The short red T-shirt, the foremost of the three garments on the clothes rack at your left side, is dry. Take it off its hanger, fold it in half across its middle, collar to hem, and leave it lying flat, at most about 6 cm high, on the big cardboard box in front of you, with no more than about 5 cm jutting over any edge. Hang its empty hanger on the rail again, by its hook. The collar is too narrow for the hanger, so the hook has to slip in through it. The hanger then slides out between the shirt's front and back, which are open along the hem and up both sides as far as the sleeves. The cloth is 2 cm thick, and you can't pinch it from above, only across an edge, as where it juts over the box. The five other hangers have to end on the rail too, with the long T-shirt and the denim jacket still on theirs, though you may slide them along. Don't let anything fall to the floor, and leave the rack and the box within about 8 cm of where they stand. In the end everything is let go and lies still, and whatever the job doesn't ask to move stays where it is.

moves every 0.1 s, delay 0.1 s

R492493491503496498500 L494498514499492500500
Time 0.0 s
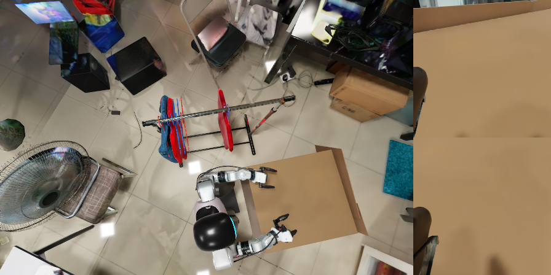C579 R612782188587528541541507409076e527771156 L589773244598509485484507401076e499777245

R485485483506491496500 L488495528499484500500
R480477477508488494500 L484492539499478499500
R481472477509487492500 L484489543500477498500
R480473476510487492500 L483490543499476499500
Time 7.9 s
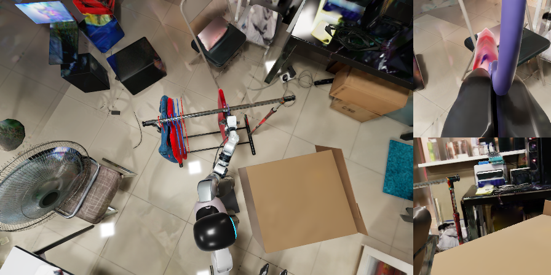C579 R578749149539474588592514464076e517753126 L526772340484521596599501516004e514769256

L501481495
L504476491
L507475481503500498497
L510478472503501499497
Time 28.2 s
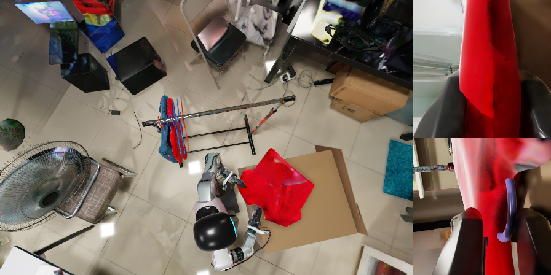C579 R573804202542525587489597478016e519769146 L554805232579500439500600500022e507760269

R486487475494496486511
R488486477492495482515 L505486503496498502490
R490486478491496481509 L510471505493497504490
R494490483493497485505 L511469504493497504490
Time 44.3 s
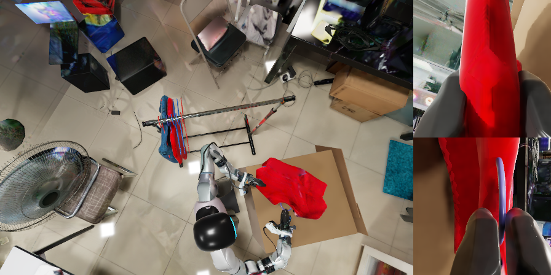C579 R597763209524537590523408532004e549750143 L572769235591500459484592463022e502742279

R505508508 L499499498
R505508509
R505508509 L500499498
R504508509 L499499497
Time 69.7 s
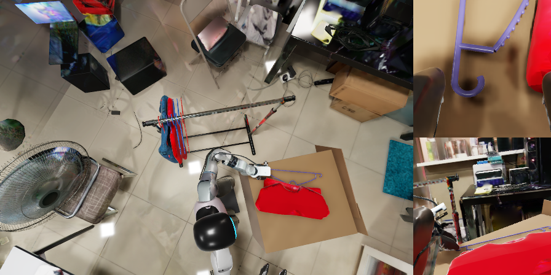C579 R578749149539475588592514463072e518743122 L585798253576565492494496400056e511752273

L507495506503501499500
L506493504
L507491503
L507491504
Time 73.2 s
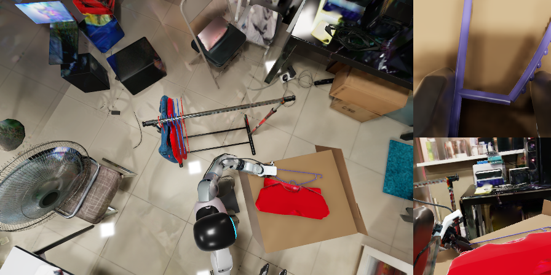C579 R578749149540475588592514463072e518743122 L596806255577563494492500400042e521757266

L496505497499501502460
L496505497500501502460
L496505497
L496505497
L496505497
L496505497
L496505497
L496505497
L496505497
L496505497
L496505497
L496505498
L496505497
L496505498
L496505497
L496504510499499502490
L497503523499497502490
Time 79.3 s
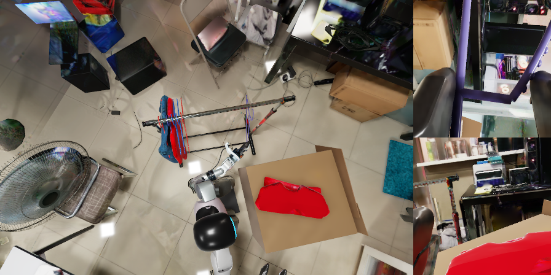C579 R578749149540475588592514463072e518743122 L557784295569508572504400508042e485776240

L499496500
L499496500
L499497500
L500498499
hold
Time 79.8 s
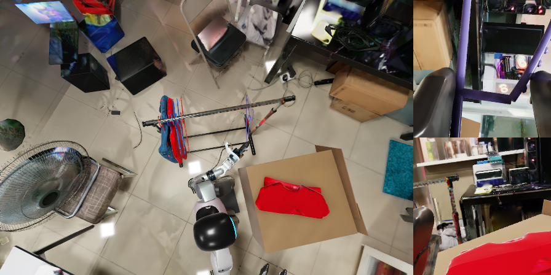C579 R578749149540475588592514463072e518743122 L556783295569507572504400507042e485776240

hold
hold
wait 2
L500494509
L500489518
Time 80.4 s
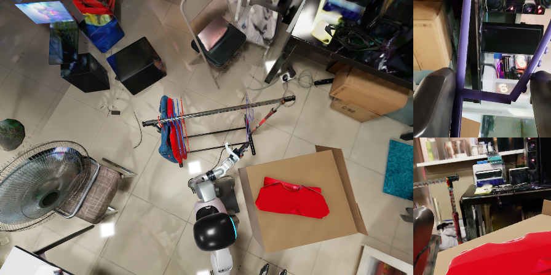C579 R578749149540475588592514463072e518743122 L557783295569507572504400506042e485776240

L500493526
L501500528e512501509
L500511527e515502504
L499514523
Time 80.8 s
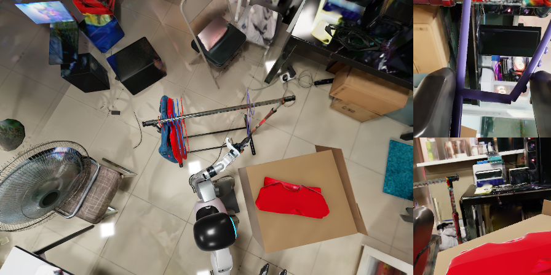C579 R578749149540475588592514463072e518743122 L557780303569506572503400506042e487776244

L498512516
L499511510
L500510508e510502497
L500510508e512503495
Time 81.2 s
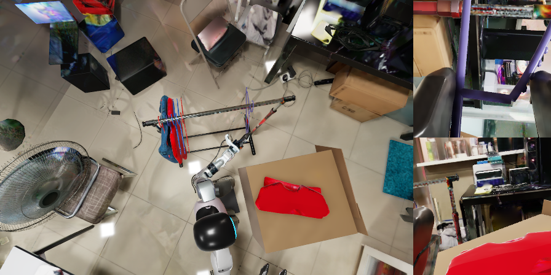C579 R578749149540475588592514463072e518743122 L557785308569507572504400506042e490776245

L499508506
L498507505
L500508503
L501508502e509502496
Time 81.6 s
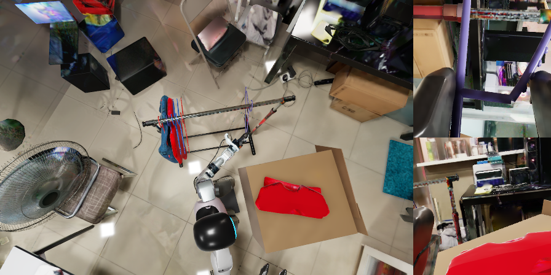C579 R578749149540475588592514463072e518743122 L557787309569507572504400506042e493777244

L501508502e510502495
L500505502
L500503502
hold
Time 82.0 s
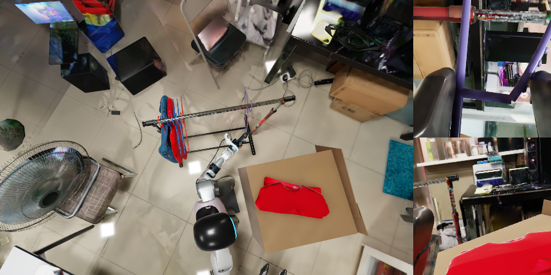C579 R578749149540475588592514463072e518743122 L556790310569507572505400506042e495777243

L502500500
L502499500
L502499500
hold
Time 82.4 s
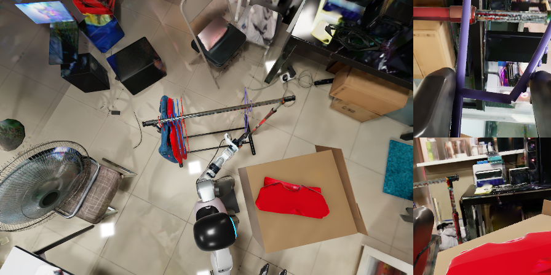C579 R578749149540475588592514463072e518743122 L557790310569507572504400506042e495777243

hold
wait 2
L500500500500500500521
L500500500500500500521
L500500500500500500519
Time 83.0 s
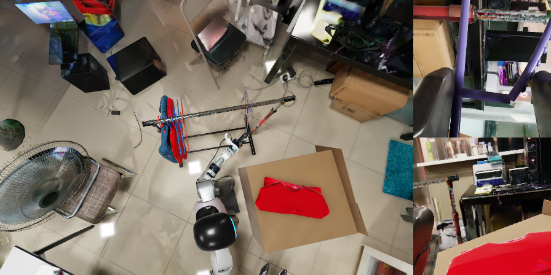C579 R578749149540475588592514463072e518743122 L557790310569507572504400506051e495777243

hold
hold
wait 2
L492500492
L485499484
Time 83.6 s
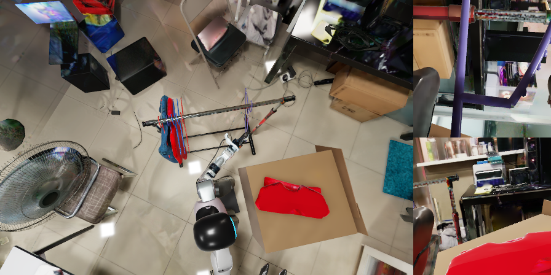C579 R578749149540475588592514463072e518743122 L557790310569507572504400506062e495777242

L478496480500503500500
L479493482501505499500
L483494485501506499500
L486495488500506499500e489499488
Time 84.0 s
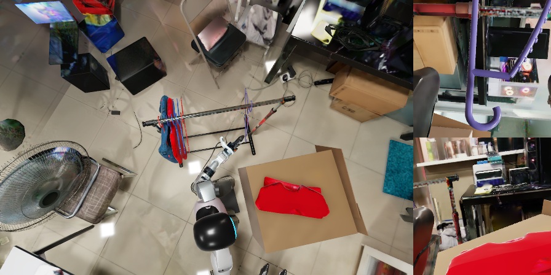C579 R578749149540475588592514463072e518743122 L549790304571508570505400506062e488777238

L487496492500505499500e492499490
L486498494500505500500
L487499496501504501500
L489498496501503500500
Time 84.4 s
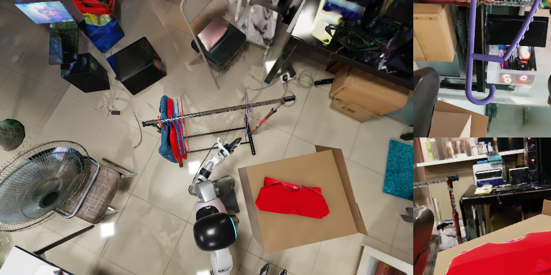C579 R578749149540475588592514463072e518743122 L545789301575508566505400506062e484776235

L490498497501503500500
L490498497e498500495
L490498497500503500500e500500494
L491500498
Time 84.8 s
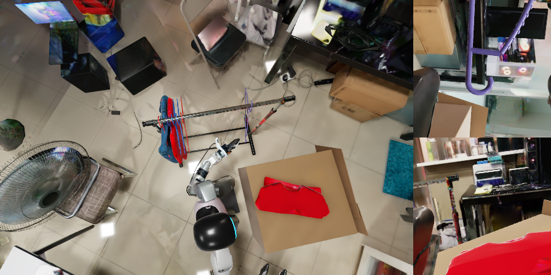C579 R578749149540475588592514463072e518743122 L542788299577507563504400506062e482776234

L493500499
L496502499
L496502500
L496502500
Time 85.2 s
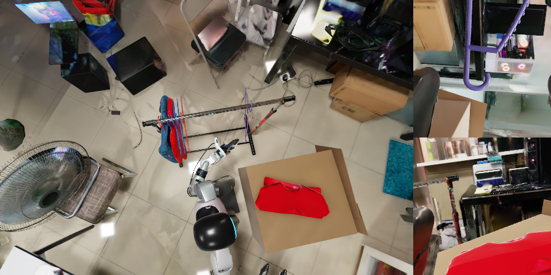C579 R578749149540475588592514463072e518743122 L541788299578507562504400505062e482776233

L496502500
L497501500
hold
hold
hold
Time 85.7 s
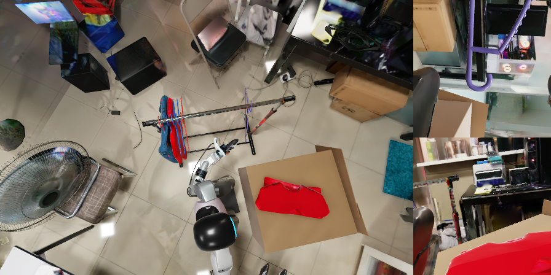C579 R578749149540475588592514463072e518743122 L541788299578507562505400506062e482776233

hold
hold
hold
hold
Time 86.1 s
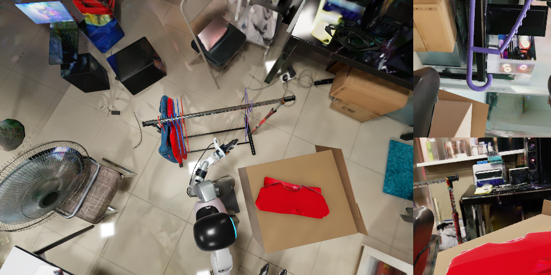C579 R578749149540475588592514463072e518743122 L540788299578507562505400506062e482776233

hold
hold
hold
hold
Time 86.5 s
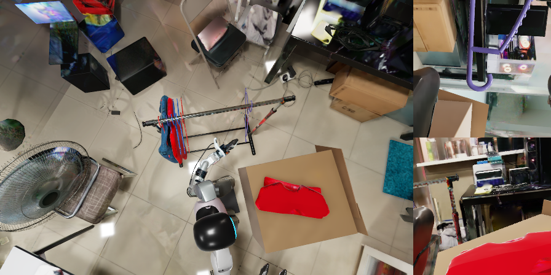C579 R578749149540475588592514463072e518743122 L540788299578507562505400506062e482776233

hold
hold
hold
hold
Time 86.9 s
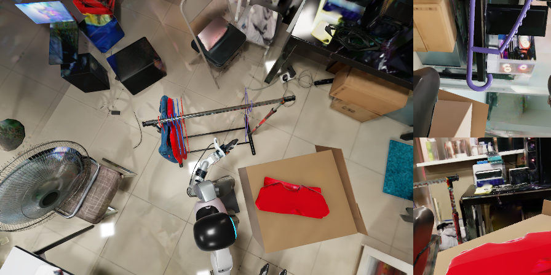C579 R578749149540475588592514463072e518743122 L540788299578507562505400506062e482776233

done
